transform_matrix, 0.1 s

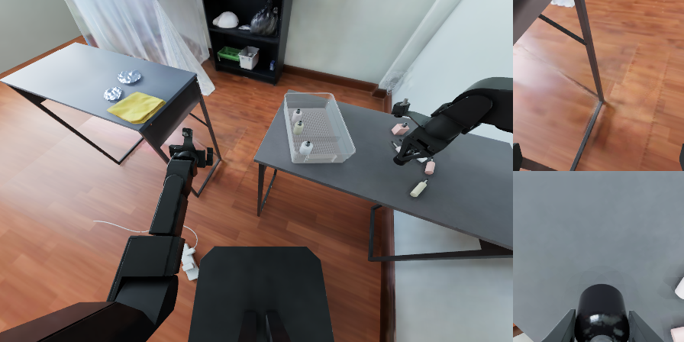R 482 -385 79, 0 0 -100, 58 -82 0, 31. L 610 259 -72, 85 7 -52, 1 -99 -13, 99. Base. Camera 218 25 439, 50 0 -87, 0 -100 1
right matrix: 0.815 0.579 0.004 0.482 0.579 -0.815 0.000 -0.385 0.004 0.002 -1.000 0.079; gripper: 0.031
left matrix: 0.522 0.007 0.853 0.610 -0.104 -0.992 0.072 0.259 0.847 -0.126 -0.517 -0.072; gripper: 0.099
base: 0.000 0.000 0.000

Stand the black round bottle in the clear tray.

right gripper: 0.022
